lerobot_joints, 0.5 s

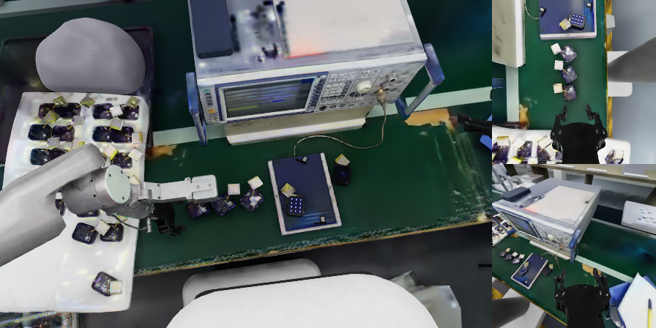R joints -21 41 54 -119 10 57 73, 362 -424 273, 74 32 -59, 42 -91 3, 70. L joints -92 61 115 -119 -41 41 -38, 304 146 65, 0 -33 -94, -100 0 0, 50. Camera 117 28 861, 33 -5 -94, -15 -99 0
{"right_j1.pos": -20.9, "right_j2.pos": 41.2, "right_j3.pos": 53.5, "right_j4.pos": -119.4, "right_j5.pos": 9.8, "right_j6.pos": 56.5, "right_j7.pos": 72.5, "right_grip.pos": 100, "left_j1.pos": -91.6, "left_j2.pos": 61.2, "left_j3.pos": 114.9, "left_j4.pos": -119.3, "left_j5.pos": -41.0, "left_j6.pos": 40.7, "left_j7.pos": -37.7, "left_grip.pos": 72}

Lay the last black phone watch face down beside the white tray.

{"right_j1.pos": -20.9, "right_j2.pos": 41.2, "right_j3.pos": 53.5, "right_j4.pos": -119.4, "right_j5.pos": 9.8, "right_j6.pos": 56.5, "right_j7.pos": 72.5, "right_grip.pos": 100, "left_j1.pos": -102.3, "left_j2.pos": 88.9, "left_j3.pos": 125.5, "left_j4.pos": -122.5, "left_j5.pos": -9.5, "left_j6.pos": 3.8, "left_j7.pos": -68.3, "left_grip.pos": 72}
